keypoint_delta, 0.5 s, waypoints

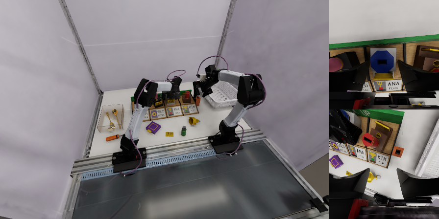R 261 611 818, -40 82 41, 88 20 44, 89. L 48 684 886, -8 70 71, 99 -1 11, 89. Camera 756, 0 68 74, 100 0 0

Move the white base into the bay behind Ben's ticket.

R500500500 L500500500435501492563500507
